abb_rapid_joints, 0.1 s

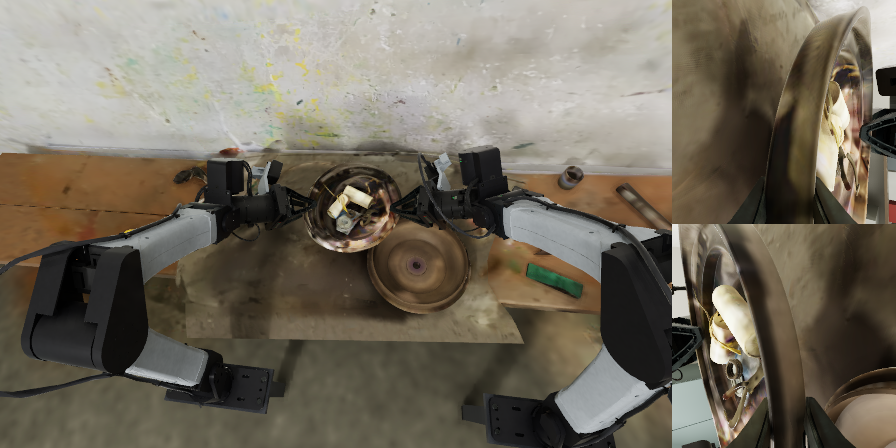R joints 22 108 65 -3 -48 44, 371 -29 117, 15 86 -49, 5 -50 -86, 17. L joints -2 94 47 -1 50 -35, 364 165 120, 39 -79 -47, -3 -52 85, 21. Camera 8 16 732, 46 12 -88, 11 -99 -8
T_ROB_R: MoveAbsJ [21.9,108.2,64.5,-2.9,-48.1,43.9], vmax, fine, tool0;
T_ROB_R: g_MoveTo 16.8;
T_ROB_L: MoveAbsJ [-2.4,93.7,47.0,-1.1,50.4,-35.0], vmax, fine, tool0;
T_ROB_L: g_MoveTo 20.9;

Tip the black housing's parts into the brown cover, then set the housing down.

T_ROB_R: MoveAbsJ [16.5,102.5,60.1,-7.7,-52.7,34.0], vmax, fine, tool0;
T_ROB_R: g_MoveTo 0.0;
T_ROB_L: MoveAbsJ [-10.1,91.9,43.8,15.4,43.3,-39.7], vmax, fine, tool0;
T_ROB_L: g_MoveTo 0.0;
